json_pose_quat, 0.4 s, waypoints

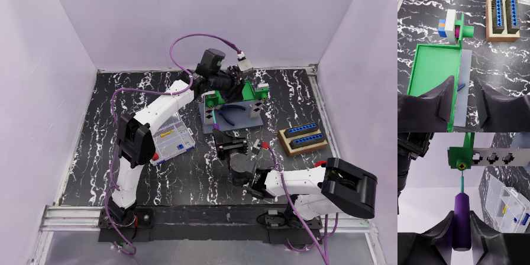R 251 -32 199, 98 17 -6, -5 -6 -100, 22. L 399 -119 236, 24 -84 -49, -96 -28 0, 29. Camera -186 13 939, 51 2 -86, 1 -100 -2
{"right": {"position": [0.251, -0.032, 0.199], "rotation": [0.513, -0.568, 0.455, -0.456], "gripper": 0.022}, "left": {"position": [0.399, -0.119, 0.236], "rotation": [0.307, 0.689, -0.518, 0.404], "gripper": 0.029}}

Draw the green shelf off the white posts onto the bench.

{"right": {"gripper": 0.000}, "left": {"position": [0.410, -0.121, 0.224], "rotation": [0.316, 0.659, -0.558, 0.394], "gripper": 0.028}}
